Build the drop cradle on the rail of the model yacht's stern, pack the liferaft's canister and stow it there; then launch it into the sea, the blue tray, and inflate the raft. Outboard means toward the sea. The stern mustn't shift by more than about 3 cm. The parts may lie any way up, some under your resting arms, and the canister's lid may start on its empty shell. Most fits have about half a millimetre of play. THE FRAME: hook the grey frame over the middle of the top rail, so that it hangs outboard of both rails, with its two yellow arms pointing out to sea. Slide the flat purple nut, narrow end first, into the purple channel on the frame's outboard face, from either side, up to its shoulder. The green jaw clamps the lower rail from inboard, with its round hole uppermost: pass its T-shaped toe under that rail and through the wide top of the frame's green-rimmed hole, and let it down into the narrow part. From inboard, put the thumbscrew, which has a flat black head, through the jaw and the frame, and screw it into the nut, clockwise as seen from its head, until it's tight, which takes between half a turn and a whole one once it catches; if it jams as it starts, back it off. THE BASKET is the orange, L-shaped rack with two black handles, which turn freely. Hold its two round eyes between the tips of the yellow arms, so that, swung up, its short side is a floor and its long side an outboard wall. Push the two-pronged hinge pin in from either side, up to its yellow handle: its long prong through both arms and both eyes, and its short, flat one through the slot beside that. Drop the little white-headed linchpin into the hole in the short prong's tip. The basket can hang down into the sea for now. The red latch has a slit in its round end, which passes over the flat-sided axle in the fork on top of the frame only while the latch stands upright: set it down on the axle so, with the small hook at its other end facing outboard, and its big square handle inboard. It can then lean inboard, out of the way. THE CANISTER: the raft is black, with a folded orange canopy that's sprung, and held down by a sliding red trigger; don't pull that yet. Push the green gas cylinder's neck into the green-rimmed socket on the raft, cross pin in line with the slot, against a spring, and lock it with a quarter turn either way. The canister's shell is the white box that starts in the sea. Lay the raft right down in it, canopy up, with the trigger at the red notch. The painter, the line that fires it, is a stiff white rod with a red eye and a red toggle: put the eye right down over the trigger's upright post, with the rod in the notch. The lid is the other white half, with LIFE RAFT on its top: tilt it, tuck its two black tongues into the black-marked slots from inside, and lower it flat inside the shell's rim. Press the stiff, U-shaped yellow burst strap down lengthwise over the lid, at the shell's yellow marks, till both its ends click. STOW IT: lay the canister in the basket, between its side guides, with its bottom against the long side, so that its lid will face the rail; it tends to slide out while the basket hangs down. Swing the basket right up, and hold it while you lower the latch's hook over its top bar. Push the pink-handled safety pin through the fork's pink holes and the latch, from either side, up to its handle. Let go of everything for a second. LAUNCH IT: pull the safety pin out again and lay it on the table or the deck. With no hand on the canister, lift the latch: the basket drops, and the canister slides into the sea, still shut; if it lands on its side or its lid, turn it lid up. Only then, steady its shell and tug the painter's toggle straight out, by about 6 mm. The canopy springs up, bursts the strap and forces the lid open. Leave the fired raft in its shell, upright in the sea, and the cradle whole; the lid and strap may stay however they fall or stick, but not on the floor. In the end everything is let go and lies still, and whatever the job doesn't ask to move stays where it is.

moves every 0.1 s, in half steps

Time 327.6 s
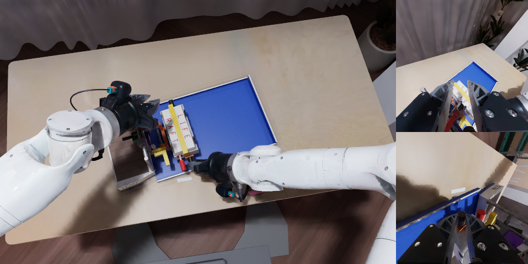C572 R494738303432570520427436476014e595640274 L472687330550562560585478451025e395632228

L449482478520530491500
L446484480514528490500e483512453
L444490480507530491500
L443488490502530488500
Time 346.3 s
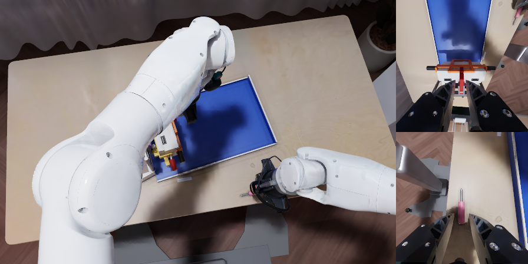C572 R545749284475597494476500597024e617640255 L484694325473596491531500405018e466606265

R498504498498500502469
R498502498500498500483
R498500498500498500489
R498500498500500500489
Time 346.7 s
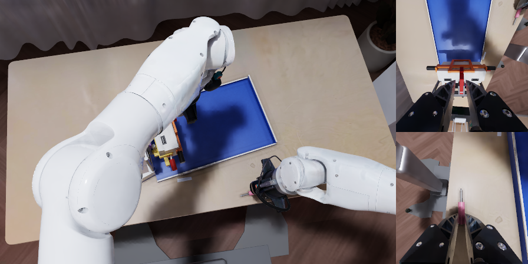C572 R545749284474596494476500597012e617640255 L484694325473596491531500405018e466606265

R498500498500500500489
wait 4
R500486500
R500470500
R499460504
R499460506
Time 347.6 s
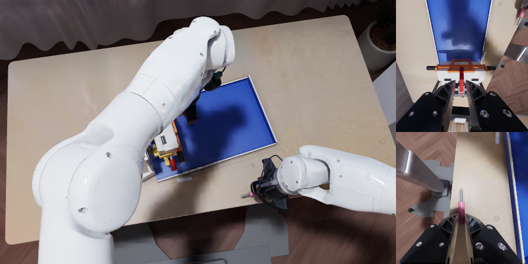C572 R545744283475597493475501597012e618638254 L484694325473596491531500405018e466606265

R499474506
R499490506
R501496504
R501498504
R499498504
R499498504
R499498504
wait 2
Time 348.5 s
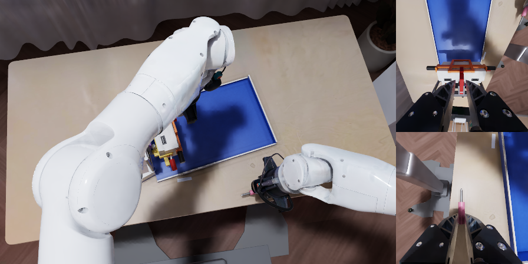C572 R545742284474596494475500597012e619637253 L484694325473596491531500405018e465606265

hold
R489482505498510500490 L479490507502504498500
R479464507496520501490 L460480514502508498500
R464446511497526504490 L445472520502510498500
R460440510495530503490 L445472518502510498500
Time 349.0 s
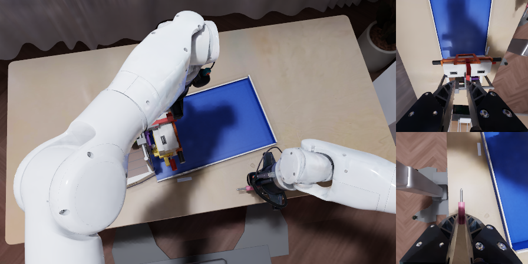C572 R541734285473596495492503600012e619636253 L476690327474596494525501403018e461603264

R471456508497518504490 L460480512e493480491
R468458510499518504490 L462480515502506500500e497480492
R458450510495528503490 L447474519502510502500
R465462507498520502490 L456478514
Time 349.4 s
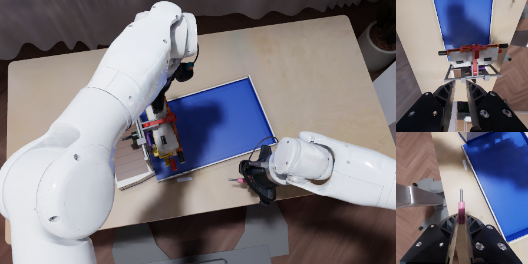C572 R534725288470595498509505599012e618636254 L467686330474597496519501402018e458600263

R463468507498518502490 L457476516502506498500
R453462505493526503490 L447472521502510498500
R442458512495528503490 L434466523504510499500
R442462512495526503490 L436466521504510499500
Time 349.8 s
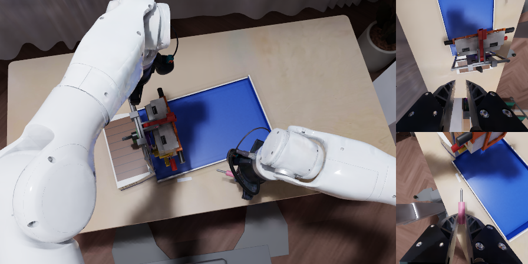C572 R525718290468595500528509595012e614637259 L457681334475597500512502401018e453599261

R442466512495524503490 L462478515
R445468518498524502490 L485492506
R443470518498524502490
R439470517496526501490e449462543 Le514494500
